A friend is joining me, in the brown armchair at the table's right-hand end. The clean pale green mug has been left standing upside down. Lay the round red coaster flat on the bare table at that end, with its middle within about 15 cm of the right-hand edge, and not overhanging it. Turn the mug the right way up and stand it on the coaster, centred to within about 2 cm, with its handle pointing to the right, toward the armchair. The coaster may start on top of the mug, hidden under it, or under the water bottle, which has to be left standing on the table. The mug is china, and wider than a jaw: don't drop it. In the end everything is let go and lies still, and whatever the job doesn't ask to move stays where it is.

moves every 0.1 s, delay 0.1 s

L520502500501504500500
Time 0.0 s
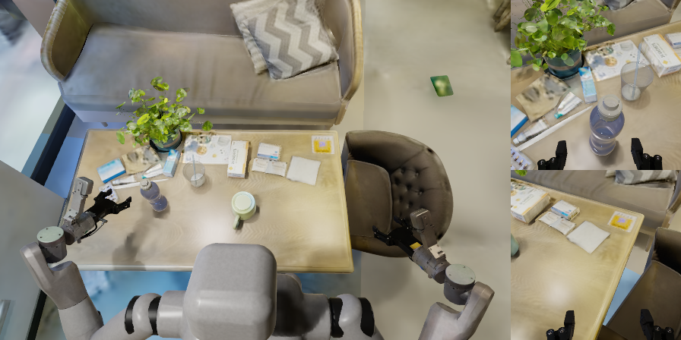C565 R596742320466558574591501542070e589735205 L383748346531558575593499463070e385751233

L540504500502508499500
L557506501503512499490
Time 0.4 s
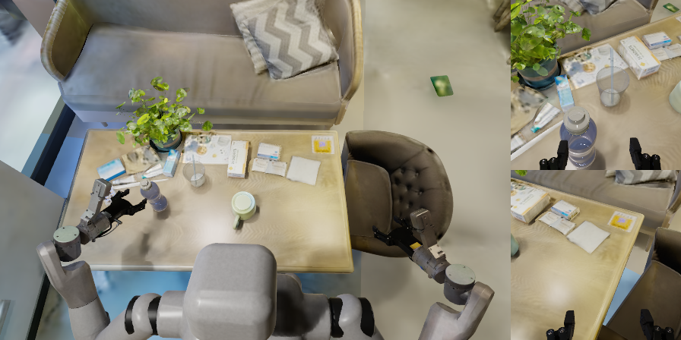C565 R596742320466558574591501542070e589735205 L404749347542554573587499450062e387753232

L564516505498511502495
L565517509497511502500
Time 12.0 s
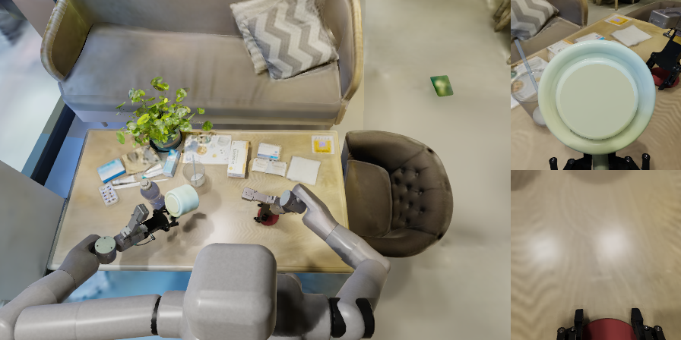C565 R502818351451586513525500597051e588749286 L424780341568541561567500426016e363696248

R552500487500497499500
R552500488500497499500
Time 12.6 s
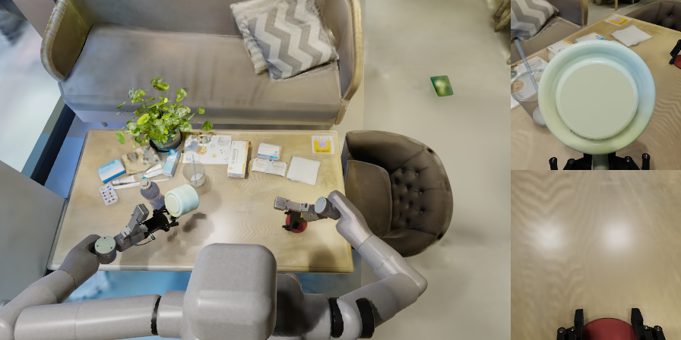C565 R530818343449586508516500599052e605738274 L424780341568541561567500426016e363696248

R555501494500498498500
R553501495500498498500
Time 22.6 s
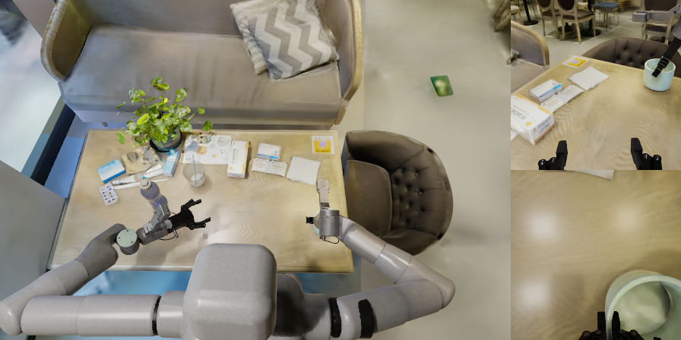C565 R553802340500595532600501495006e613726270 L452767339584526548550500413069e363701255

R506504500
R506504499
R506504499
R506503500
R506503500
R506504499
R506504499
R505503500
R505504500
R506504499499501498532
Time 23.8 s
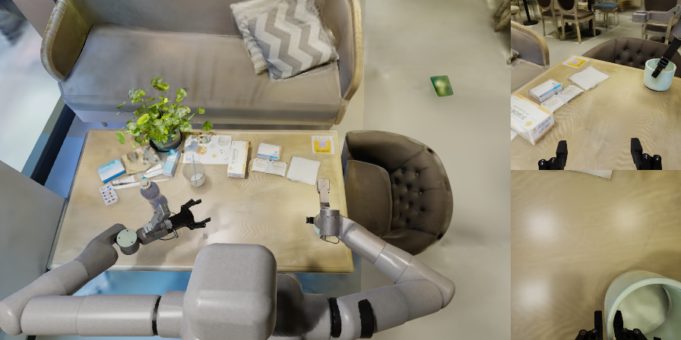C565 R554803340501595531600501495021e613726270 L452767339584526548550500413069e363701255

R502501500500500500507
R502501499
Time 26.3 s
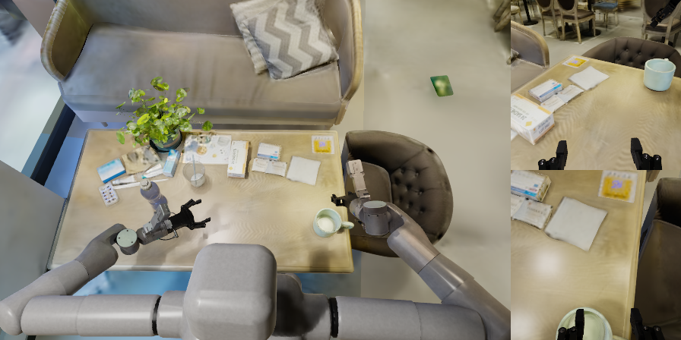C565 R572765351490582556599500517050e621691251 L452767339584526548550500413069e363701255

hold
hold
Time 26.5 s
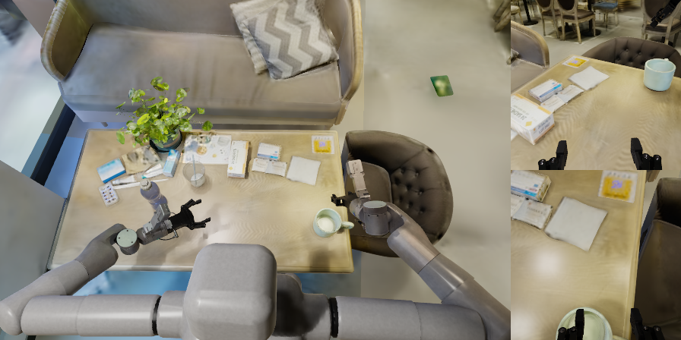C565 R572765351490582556599500517050e621691251 L452767339584526548550500413069e363701255

hold
hold
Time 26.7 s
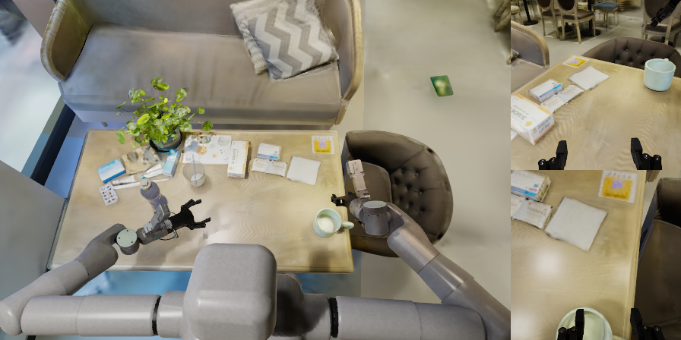C565 R572765351490582556599500517050e621691251 L452767339584526548550500413069e363701255

done
